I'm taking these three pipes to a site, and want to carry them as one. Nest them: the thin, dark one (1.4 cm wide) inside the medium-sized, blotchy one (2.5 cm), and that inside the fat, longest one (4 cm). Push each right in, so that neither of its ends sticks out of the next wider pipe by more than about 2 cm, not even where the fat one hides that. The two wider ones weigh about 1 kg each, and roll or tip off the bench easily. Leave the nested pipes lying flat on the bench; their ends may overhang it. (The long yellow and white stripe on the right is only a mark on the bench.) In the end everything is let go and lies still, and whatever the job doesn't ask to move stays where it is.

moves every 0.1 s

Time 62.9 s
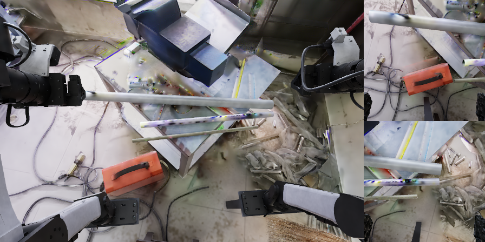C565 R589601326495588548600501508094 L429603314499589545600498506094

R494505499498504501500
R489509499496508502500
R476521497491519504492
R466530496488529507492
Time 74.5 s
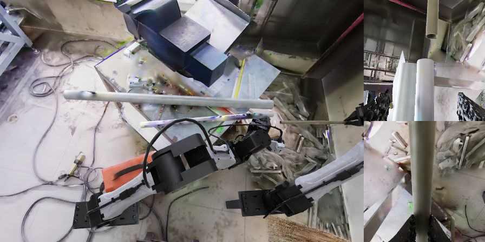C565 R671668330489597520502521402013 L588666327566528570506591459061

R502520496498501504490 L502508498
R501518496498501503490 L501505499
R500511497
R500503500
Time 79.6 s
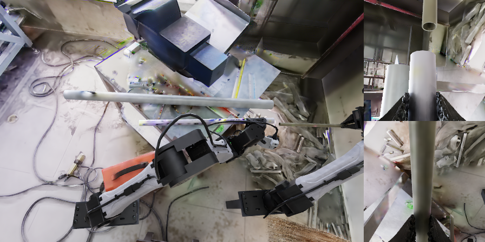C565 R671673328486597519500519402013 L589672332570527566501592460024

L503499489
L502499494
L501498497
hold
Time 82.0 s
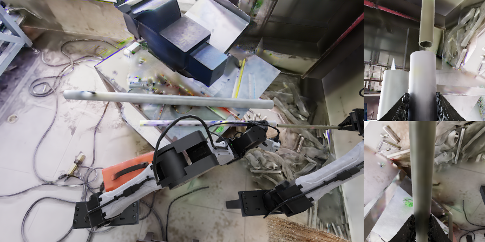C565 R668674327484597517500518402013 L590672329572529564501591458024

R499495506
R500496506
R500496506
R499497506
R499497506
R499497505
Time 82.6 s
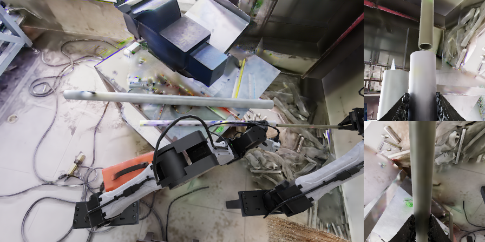C565 R668674328485597518500518402013 L590672329571529564501591458024

R500497504
R501498502
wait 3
R500500502
R500501503
R500501503
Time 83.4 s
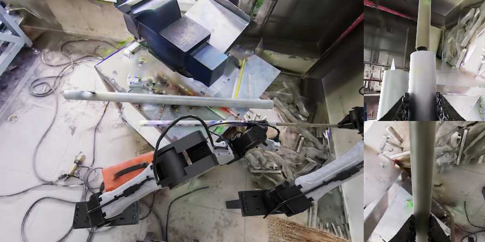C565 R668673328485597519500519402013 L590672329571529564501591458024

R499501503
R499501503
R500501503
R500501502
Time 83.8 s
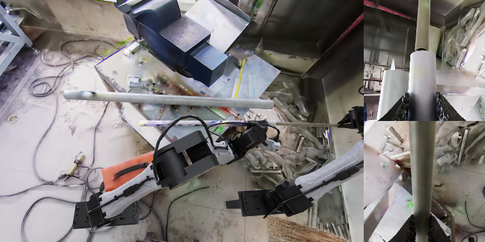C565 R668673329485597519500519402013 L590672329571529564501591458024

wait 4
R499501503
R498501504500499500490
R496501506
R494501508500497500490
R493501509
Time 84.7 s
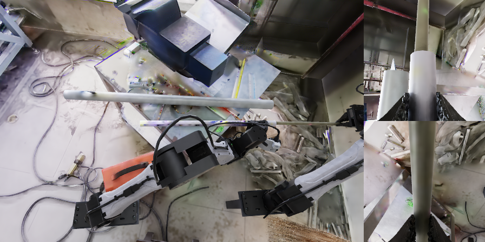C565 R666673331485597519502519402013 L590672329571529564501591458024

R492501508500497500490
R493501507
R495501506500498500490
R497501503
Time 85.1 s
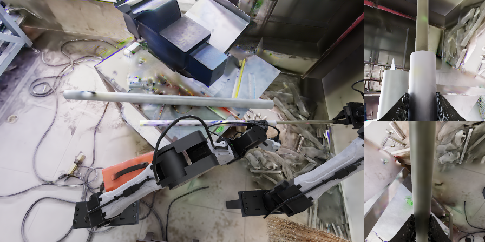C565 R664673333485597518505519402013 L590672329571529564501591458024

R498501501
hold
hold
R492501499
R484501499
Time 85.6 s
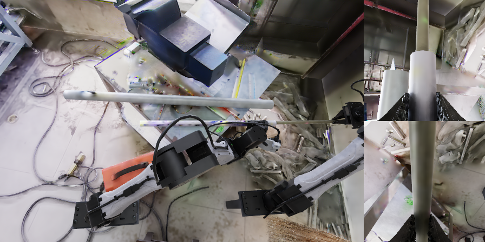C565 R663674333484597518505519402013 L590672329571529564501591458024

R468500498
R456497498
R450495498501501498490
R450495499502502497490
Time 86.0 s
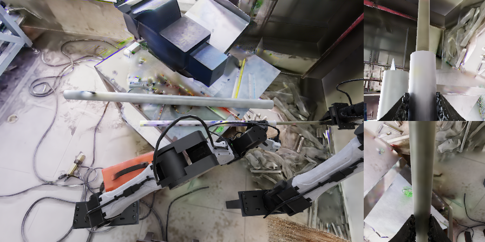C565 R648673332484597517506518402013 L590672329571529564501591458024

R451497499502503498490
R452500497501503498490
R451501496500503499490
R451501496500503499490
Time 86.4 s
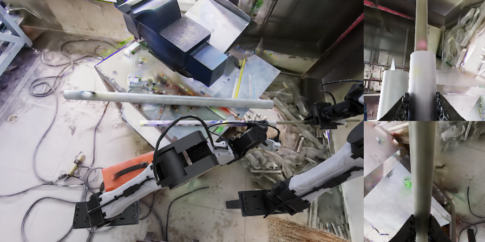C565 R630672331485597518506519402013 L590672329571529564501591458024

R451501496500504499490
R451501495500504499490
R461501496500504499490
R471502497500503499490
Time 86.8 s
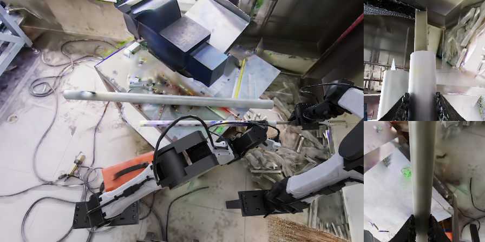C565 R614672330486597518505519402013 L590672329571529564501591458024

R487502498500503499530
R496502498500503499530
R501503498500502499522
R501506495
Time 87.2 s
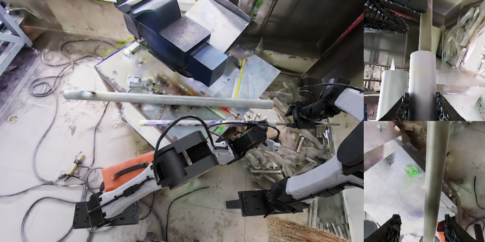C565 R612670331486597520503521402042 L590672329571529564500591458024

R501508494
R500508494
R510507494
R520506495
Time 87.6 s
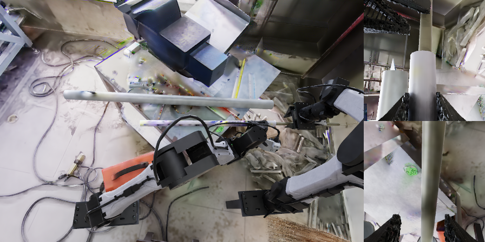C565 R612671331486597520503520402042 L590672329571529564500591458024

R542506497497500498507
R562507500497500497507
R575510502495498495500
R576513497493497494500
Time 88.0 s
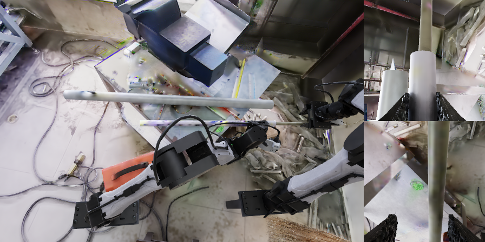C565 R631671333491597523498523403048 L590672329571529564500591458024

R574515494491495494500
R575516491490495494500
R576517490489496494500
R575518489488496494500
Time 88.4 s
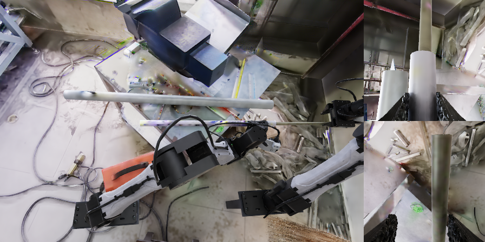C565 R656673335499598520498520402048 L590672329571529564500591458024

R572519488488496495492
R569520486488496496492
R552519485490496498490
R537518486491496500494 L500498500
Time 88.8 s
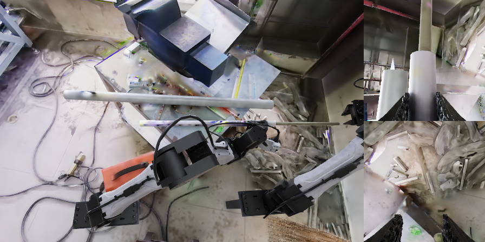C565 R678674336506598517499517402037 L590672329571529564500591458024

R515517484491496503468
R505517486491496504470
R499517486492497504487
R500518487492497503500
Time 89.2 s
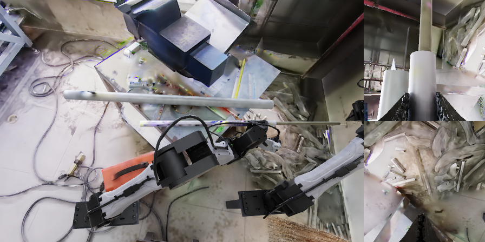C565 R680674335505599516500516401002 L590672329571529564501591458024

R501518488493497503500
R502518488493498502500
R495516489494498502500
R488509491496499501500
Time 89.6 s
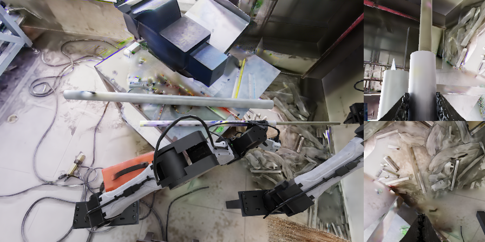C565 R680678333503599511502511401002 L590672329571529564501591458024

R476504494
R468499498
R462484504503500499500
R452474511505500500500
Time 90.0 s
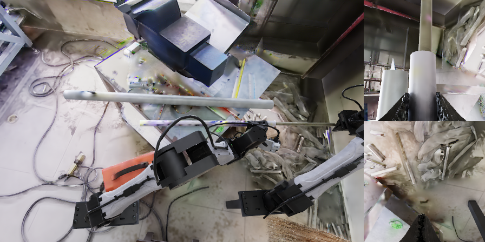C565 R669683328497600504503505400002 L590672329571529564500591459024

R440474514506500504500
R431478512506501508500
R426481511506502512500
R424482510506502513500
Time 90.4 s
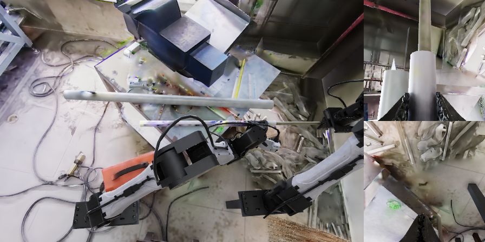C565 R649680328489599503506504400002 L590672329571529564501591459024

R422482510506503514500
R420482508505503515500
R419481508505503516500
R418482507505504517500
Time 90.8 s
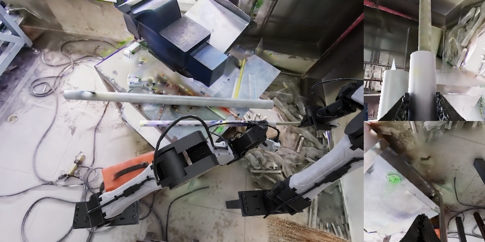C565 R627678329476597503507505400002 L590672329571529564501591459024

R427483505504504514500
R437484504504505512500
R451486505504505508500
R460487505505506505500
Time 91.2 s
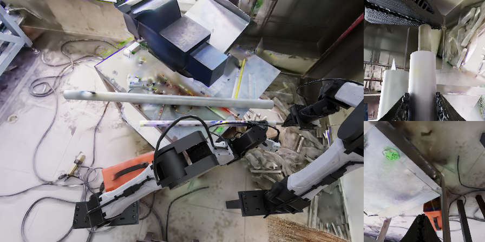C565 R610677329467594502507505400002 L590672329571529564501591459024

R469488505505505504500
R474489505505505503500
R481489506505504503500
R485490505504504502500
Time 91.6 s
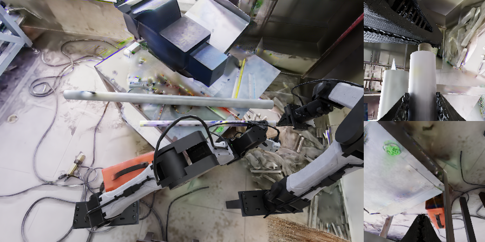C565 R605677329467594503505505400002 L590672329571529564501591459024

R488490504504503502500
R489489503504503502500
R489489503504503503500
R489490503504503503500
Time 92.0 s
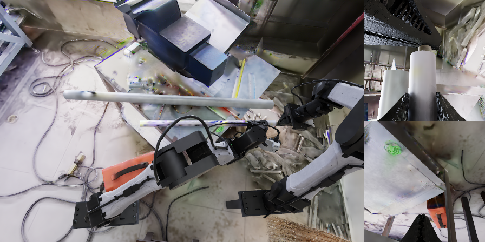C565 R604676329467594505504506400002 L590672329571529564501591459024

R491491503504502502500
R493494502503501502500
R496498501
hold
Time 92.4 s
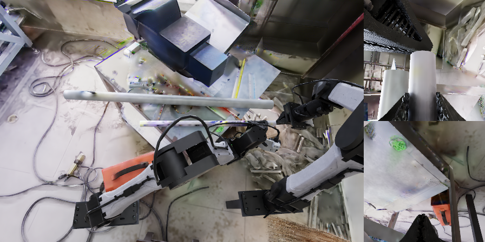C565 R602674330465593508502509400002 L590672329571529564501591459024

hold
hold
hold
hold
R504498499 L500500500500500500540
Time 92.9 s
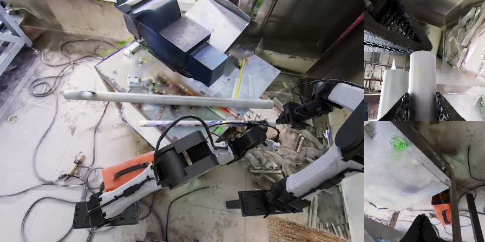C565 R602674330465593509502510401002 L590672329571528564501591459028

R507496499 L500500499500500500540
R511487501499500499506 L500501499500500500535
R514478504499500499506 L499503499499500501507
R512465509499499499510 L499502493
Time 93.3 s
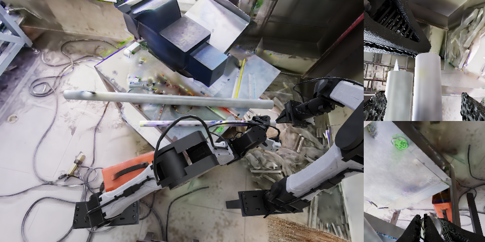C565 R603671332465593509502510401008 L590671329572527564502591459068

R510458510499499499508 L499500488
R496460506497499499513 L499494476
R483464501494499498509 L498491465
R461473496491499495514 L497489460
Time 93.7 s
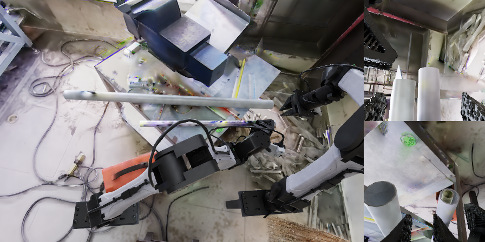C565 R601660336465593509503511401024 L592667321574526563501592460068

R445479495490500491509 L496490460498498502500
R437486493489501487514 L493495470498497502500
R437492490488504485509 L491502481497496503500
R440498488486507484513 L489509493497495503500
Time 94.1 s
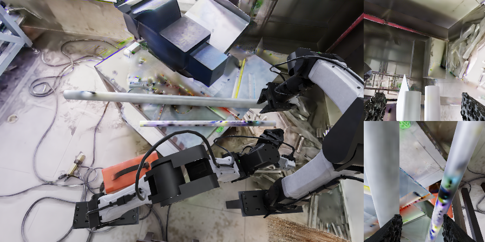C565 R575655337473596501511504401041 L594660310575524562502592461068

R443500488486508483509 L489514500497495504500
R447500490488509484510 L489516502497496504500
R449501495490509485506 L490516501497496504500
R454508494491509487500 L491516501497497504500
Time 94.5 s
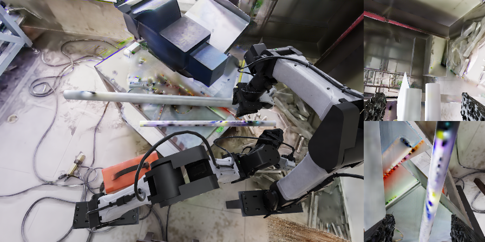C565 R552654333482598494511496401053 L593660311574524563503592461068

R457514491492508489500 L492515500497497504500
R460514490494507491500 L493513500497498504500
R460513492496507493500 L495510500498499503500
R469511498498506493500 L497507499
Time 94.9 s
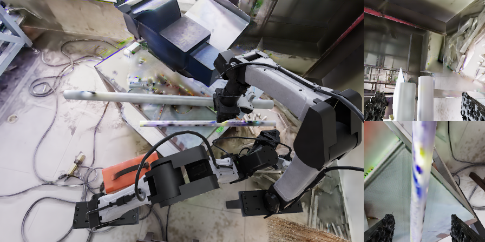C565 R536656327486598488509489401053 L591663311572527564502591459068

R478510503499506494500 L499503500
R491508508500505495500
R499507510501504495500
R503507510501503495500
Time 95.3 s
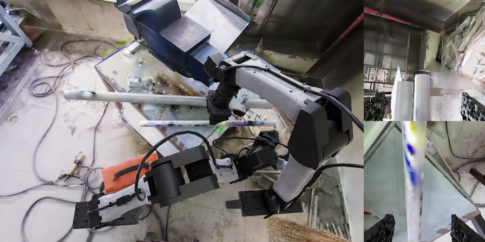C565 R531657326487598487506488401053 L591664311572528564501591459068

R503507510501502496500
R503507510501501496500
R503507510501501496500 L501498500
R503506509501501496500
